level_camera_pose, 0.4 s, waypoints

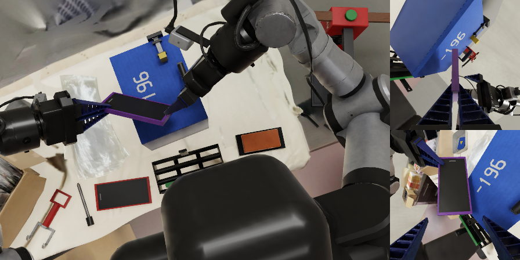R -40 839 207, -68 65 -34, 33 68 65, 96. L -198 876 196, 80 47 37, 6 -68 73, 11. Camera 1110, 0 99 17, 100 0 0
R490710302432565466533568565096 L451719299580547537506432573011

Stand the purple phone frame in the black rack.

R490710302432565466533568566097 L452715285574557535501447585000
